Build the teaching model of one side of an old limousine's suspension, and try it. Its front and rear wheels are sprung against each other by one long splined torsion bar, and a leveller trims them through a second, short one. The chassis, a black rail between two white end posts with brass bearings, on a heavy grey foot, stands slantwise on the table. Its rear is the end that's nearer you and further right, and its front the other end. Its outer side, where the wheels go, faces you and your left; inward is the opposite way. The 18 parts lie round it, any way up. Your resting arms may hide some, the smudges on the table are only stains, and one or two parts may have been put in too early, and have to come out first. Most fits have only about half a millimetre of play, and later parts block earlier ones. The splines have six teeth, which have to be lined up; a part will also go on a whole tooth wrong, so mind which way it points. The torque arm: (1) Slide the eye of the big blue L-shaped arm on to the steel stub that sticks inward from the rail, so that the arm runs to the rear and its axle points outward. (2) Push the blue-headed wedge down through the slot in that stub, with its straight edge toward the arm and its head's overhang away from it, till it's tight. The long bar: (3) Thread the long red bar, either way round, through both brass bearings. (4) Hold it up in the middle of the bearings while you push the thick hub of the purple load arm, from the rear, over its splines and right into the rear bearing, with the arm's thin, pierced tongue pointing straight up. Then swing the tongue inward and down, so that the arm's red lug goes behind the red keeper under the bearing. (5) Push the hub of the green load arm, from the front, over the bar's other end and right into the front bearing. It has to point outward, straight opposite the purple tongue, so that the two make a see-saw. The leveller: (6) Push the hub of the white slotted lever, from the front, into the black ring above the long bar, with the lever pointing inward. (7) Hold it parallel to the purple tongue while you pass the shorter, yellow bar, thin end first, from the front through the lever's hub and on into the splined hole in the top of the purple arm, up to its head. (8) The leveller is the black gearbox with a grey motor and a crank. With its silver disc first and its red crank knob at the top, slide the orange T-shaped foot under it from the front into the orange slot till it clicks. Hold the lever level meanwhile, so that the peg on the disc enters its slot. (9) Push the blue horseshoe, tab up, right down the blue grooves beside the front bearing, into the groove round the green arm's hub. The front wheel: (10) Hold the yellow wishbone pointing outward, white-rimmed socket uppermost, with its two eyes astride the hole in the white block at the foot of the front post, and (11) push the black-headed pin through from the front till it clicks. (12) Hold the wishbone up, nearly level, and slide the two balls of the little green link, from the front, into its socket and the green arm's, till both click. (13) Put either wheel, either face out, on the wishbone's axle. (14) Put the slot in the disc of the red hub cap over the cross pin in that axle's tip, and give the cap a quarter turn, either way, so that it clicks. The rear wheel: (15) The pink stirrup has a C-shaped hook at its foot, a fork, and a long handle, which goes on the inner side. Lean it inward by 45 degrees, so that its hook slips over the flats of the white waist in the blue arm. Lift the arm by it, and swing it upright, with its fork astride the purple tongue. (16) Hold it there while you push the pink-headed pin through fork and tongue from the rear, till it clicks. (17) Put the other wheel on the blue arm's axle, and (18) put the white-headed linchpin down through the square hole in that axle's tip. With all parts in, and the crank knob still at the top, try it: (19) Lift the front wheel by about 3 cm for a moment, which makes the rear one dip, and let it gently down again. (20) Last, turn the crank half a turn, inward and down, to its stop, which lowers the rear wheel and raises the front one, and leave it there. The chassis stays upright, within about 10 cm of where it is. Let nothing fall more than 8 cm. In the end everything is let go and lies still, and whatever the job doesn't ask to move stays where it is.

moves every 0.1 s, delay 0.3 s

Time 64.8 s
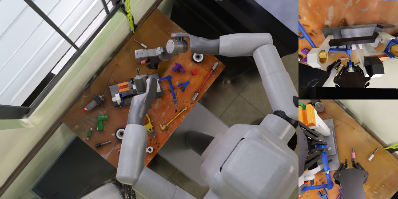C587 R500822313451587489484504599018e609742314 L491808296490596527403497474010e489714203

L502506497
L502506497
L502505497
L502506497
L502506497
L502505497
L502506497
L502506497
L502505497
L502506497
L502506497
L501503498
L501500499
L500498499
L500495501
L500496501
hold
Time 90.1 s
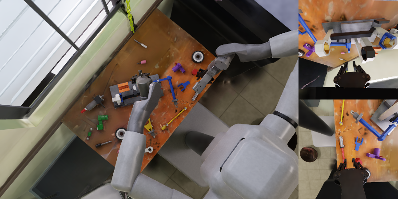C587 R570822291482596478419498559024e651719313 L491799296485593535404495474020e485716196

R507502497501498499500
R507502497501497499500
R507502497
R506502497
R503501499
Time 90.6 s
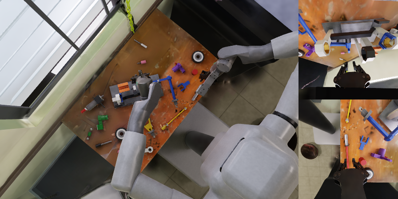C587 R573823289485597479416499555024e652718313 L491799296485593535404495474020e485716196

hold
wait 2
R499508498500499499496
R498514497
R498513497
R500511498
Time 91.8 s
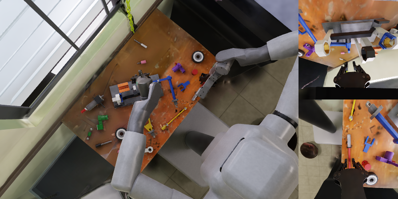C587 R574830287486597479416500554021e649721314 L491799296485593535404495474020e485716196

R499507498
R499506499
R500504499
R500503499
R500503500500500500481
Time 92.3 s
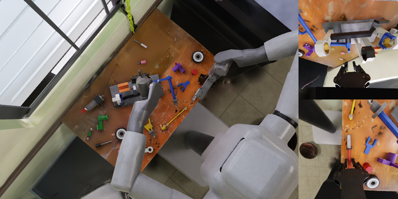C587 R573832287487597479416500554020e647723314 L491799296485593535404495474020e485716196

R500503500500500500481
R500502500500500500491
R500501500500500500493
R500501500500500500493
R500501500500500500493
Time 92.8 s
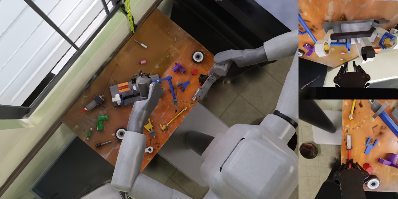C587 R573833287486597478416500554008e648722314 L491799296485593535404495474020e484716195

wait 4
R500488500 L503490492501499500500
R499475500 L505479485503498501500
R486469500499502502493 L506478477505498502500
R476470498498504502493 L509482472506498502500
R474472498499505502493 L511486470506498501500
R472472497498504503493 L511497469506497501500
R472473496498504503493 L511509468507496501500
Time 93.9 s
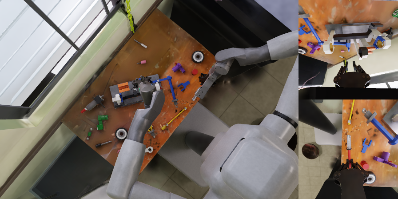C587 R570823287486596477418501557008e648720314 L494791288482590541405494470020e481714186

R471473497498505503493 L513518465506497500500
R481482497499503502493 L510515475
R481482499499503502493 L508520479502498499500
R476477496498504502493 L506526479504497500500
R470473497498505503493 L510535472502497499500
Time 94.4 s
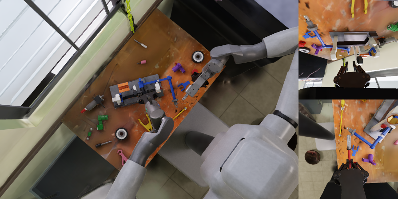C587 R558811285480595476422500563008e644720316 L499793274478584550407497465020e477717171

R481483498498503502493 L508523482
R481483500499503502493 L506521484502498498500
R477477498498505502493 L503523484506497498500
R471472497498505503493 L506532476504496497500
R481482499499503502493 L505522483501497498500
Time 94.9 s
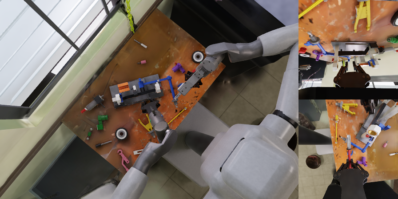C587 R548802284477594474428501569009e639721318 L500802267475579556408500460020e477723164

R480483498499503502493 L503507486504498496500
R475479496498505502493 L499495488509498495500
R469475495498505504493 L497496483509497494500
R481484497498503503493 L499499488505498496500
R480486495498504503493 L499499488505497497500
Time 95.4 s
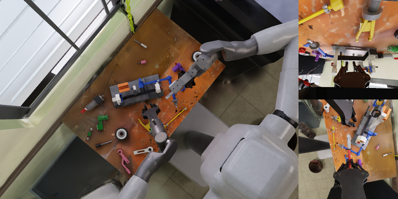C587 R536792282471592473433501575009e632722319 L501808260477574564410509456020e478728155

R473484492497506503493 L499494488509497495500
R468481488497505504493 L498496484509497494500
R480488493498503503493 L498499488505497496500
R480491491498503504493 L500499488505497496500
R472491488497506504493 L500494488508497495500
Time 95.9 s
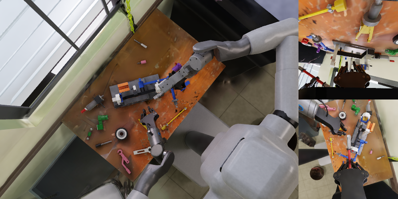C587 R523783279464589472441501580009e624725320 L499804255479564574414523455020e480727142

R468489483496506505493 L497495484509497494500
R480493489497503504493e487501499 L499499489505498497500
R481497488497503504493e488500499 L498500488505497497500
R473497489498506505493 L499494488509497495500
R469497480496506506493 L497496484509496494500
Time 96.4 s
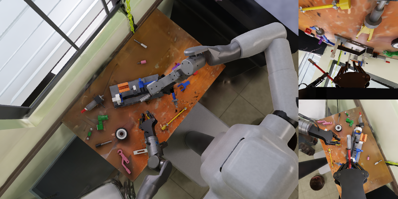C587 R511779273455584471447501585009e615731318 L498801250480556581418535455020e484727131

R481498486497503503493 L499499489505498496500
R482500485497503503493e487501498 L499499489505498496500
R473501484497505506493e484503496 L497495488508497495500
R470502480497505507493 L496496484509496495500
R483502485497503504493 L498499489505497497500
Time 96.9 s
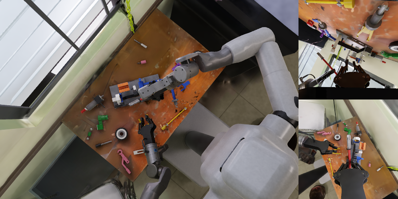C587 R498779268445579473455500590009e607737315 L497796246480543588422548459020e487726124

R483502485497503504493 L498501489504498496500
R473501484497505506493e483505493 L497495488508497495500
R470503477496505506493e479505491 L495496484509496495500
R482502487499503503493 L499500489505498496500
R483502485498503504493 L497498487507497495500
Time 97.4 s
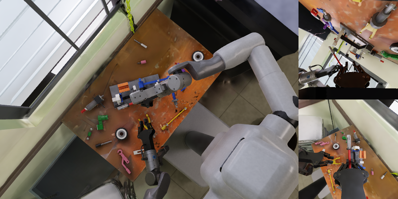C587 R485780259435571474463500593009e600742311 L495792241479531593428559464020e490725119

R474502483497505506493 L496491484512496493500
R481503484497503504493 L497498485507496495500
R493501493 L497497486509496495500
L495491484514496493500
Re499494503 L492496501510497494500
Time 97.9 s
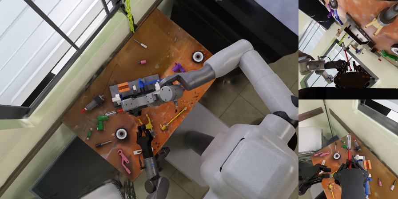C587 R474781252427565477470501595009e592745307 L493789235476517595436571471020e492726117

Re499493504 L490499519506498496500
L492496524505499498500
L495498514503499499500e499511506
L496500511e501509503
L497504511
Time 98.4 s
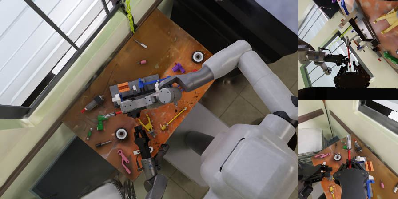C587 R473781252427564477470501596009e591745307 L489785238472503596444580481020e491730120

L498502511
L498502509
L497501508
L497501507
L497501507
